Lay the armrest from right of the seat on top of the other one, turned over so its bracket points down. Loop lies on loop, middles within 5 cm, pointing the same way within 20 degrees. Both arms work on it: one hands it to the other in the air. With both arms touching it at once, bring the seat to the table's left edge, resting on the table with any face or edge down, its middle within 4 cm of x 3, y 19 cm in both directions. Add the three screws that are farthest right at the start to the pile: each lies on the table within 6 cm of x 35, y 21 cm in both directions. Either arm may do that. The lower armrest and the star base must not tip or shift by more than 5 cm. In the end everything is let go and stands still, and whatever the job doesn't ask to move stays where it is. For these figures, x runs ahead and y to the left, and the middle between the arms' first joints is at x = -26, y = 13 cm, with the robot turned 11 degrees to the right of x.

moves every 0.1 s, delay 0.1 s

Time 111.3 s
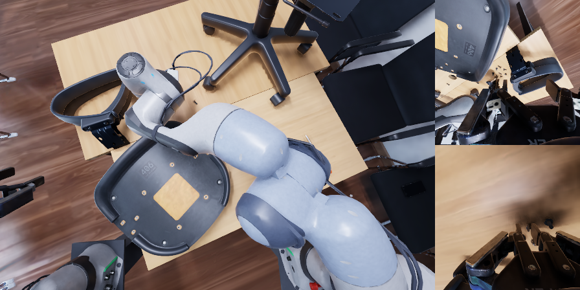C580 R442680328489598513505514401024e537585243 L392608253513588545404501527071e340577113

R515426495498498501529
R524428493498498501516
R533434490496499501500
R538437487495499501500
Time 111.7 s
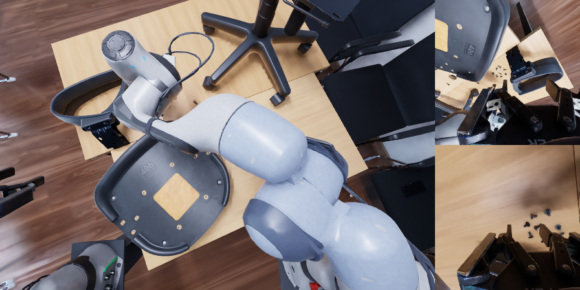C580 R444664331489598516505517402053e539576242 L392608253513588545404501527071e340577113

R539439484495498501500
R539439483495498501500
R529453481496498501500
R519467481496498501500
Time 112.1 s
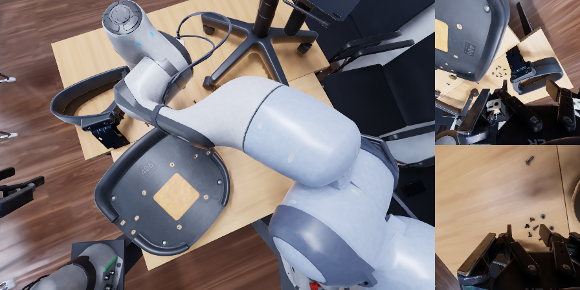C580 R453650332489598516505516401053e546563241 L392608253513588545404501527071e340577113

R510479481496498501500
R505487482496498501500
R503488485496498502500
R503487487496498502500
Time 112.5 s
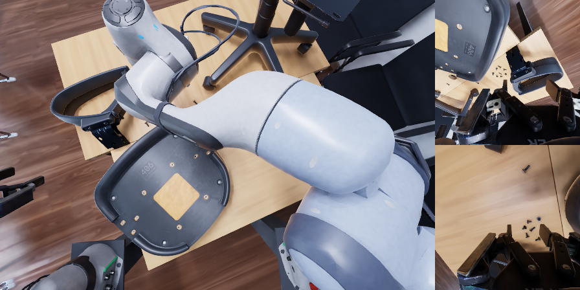C580 R456646330490598515505516401053e548558239 L392608253513588545404501527071e340577113

R503485490497499502500
R504487493
R504492495
R502498497
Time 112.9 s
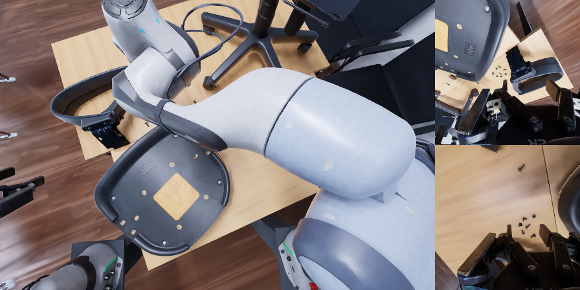C580 R457643328488598512506513401053e550556239 L392608253513588545404501527071e340577113

R500503499
R498505501
R498504502
R497502504
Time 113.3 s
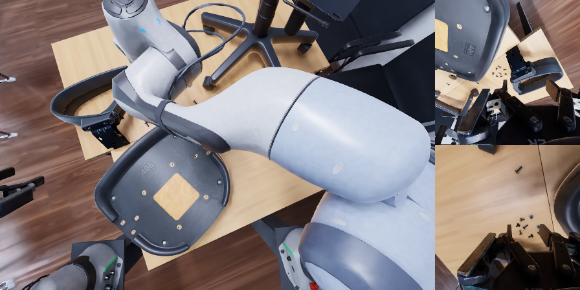C580 R458642327489599512506512401053e551554238 L392608253513588545404501527071e340577113

R497501504
R497501504
R497501504
R497501504
R497501504
R497500504
R498500503
R498499502
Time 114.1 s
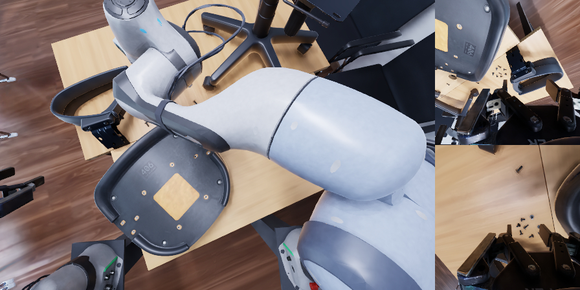C580 R457643327488599512506513401053e551555238 L392608253513588545404501527071e340577113

hold
hold
hold
hold
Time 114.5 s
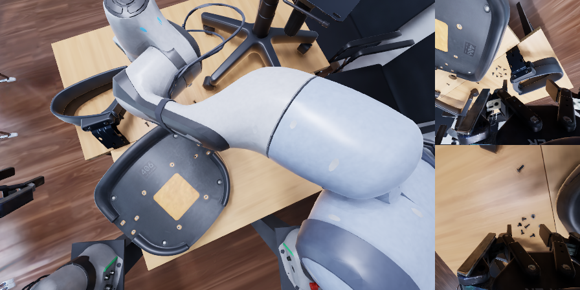C580 R457643328488599512506513401053e550555238 L392608253513588545404501527071e340577113

hold
hold
hold
hold
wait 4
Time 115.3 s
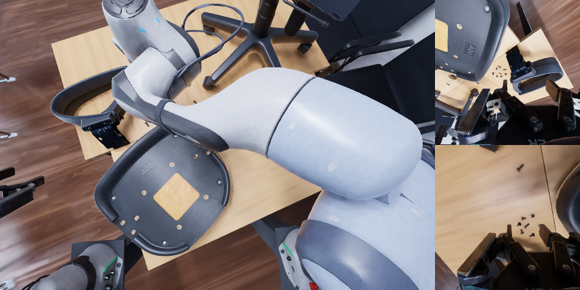C580 R457643327488598512506513401053e550555238 L392608253513588545404501527071e340577113

hold
hold
hold
hold
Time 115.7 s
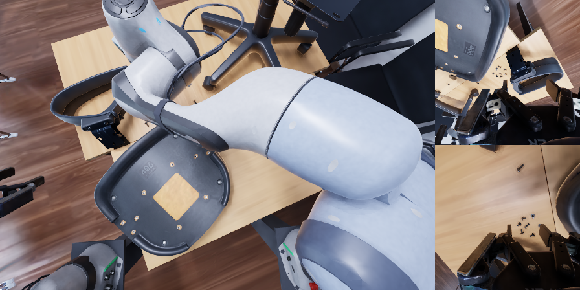C580 R457643327488598512506513401053e550555238 L392608253513588545404501527071e340577113

done
